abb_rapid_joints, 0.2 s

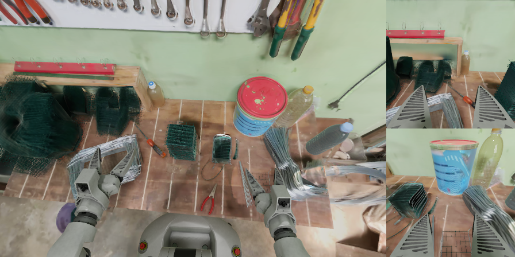R joints -70 -9 4 -97 3 -56 9, 474 -290 87, 81 4 -58, 5 -100 0, 99. L joints 68 0 0 -102 1 55 1, 514 241 181, 90 3 -44, 2 -100 -1, 119. Base. Camera 322 -86 857, 39 7 -92, 4 -100 -6
T_ROB_R: MoveAbsJ [-70.5,-8.9,3.7,-96.8,2.5,-56.3,9.1], vmax, fine, tool0;
T_ROB_R: g_MoveTo 98.7;
T_ROB_L: MoveAbsJ [67.6,0.0,-0.3,-102.1,0.7,54.8,0.9], vmax, fine, tool0;
T_ROB_L: g_MoveTo 118.5;
Set_base [0.0,0.0,0.0];

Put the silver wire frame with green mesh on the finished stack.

T_ROB_R: MoveAbsJ [-70.8,-9.8,3.7,-95.6,2.7,-55.3,10.0], vmax, fine, tool0;
T_ROB_R: g_MoveTo 98.4;
